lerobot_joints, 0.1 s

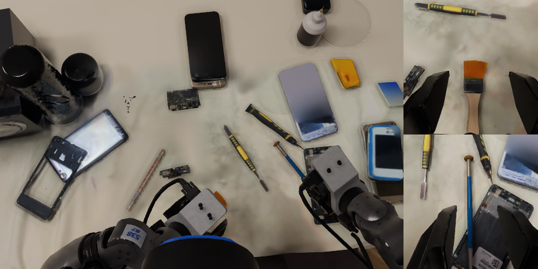R joints 13 -70 -3 -37 59 41 6, 206 -191 68, 51 36 -78, 57 -82 0, 37. L joints -24 33 -43 -50 -90 71 71, 150 -9 61, 43 -50 -75, -76 -65 0, 57. Camera 107 7 958, 19 0 -98, -2 -100 0
{"right_j1.pos": 13.4, "right_j2.pos": -69.7, "right_j3.pos": -2.8, "right_j4.pos": -37.1, "right_j5.pos": 58.6, "right_j6.pos": 40.6, "right_j7.pos": 6.5, "right_grip.pos": 46, "left_j1.pos": -24.4, "left_j2.pos": 33.1, "left_j3.pos": -43.2, "left_j4.pos": -50.3, "left_j5.pos": -89.9, "left_j6.pos": 70.7, "left_j7.pos": 70.8, "left_grip.pos": 70}

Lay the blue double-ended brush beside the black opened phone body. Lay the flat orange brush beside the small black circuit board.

{"right_j1.pos": 13.0, "right_j2.pos": -69.6, "right_j3.pos": -2.7, "right_j4.pos": -37.1, "right_j5.pos": 58.8, "right_j6.pos": 40.6, "right_j7.pos": 6.5, "right_grip.pos": 47, "left_j1.pos": -24.6, "left_j2.pos": 33.0, "left_j3.pos": -43.0, "left_j4.pos": -50.5, "left_j5.pos": -90.4, "left_j6.pos": 70.7, "left_j7.pos": 71.5, "left_grip.pos": 71}
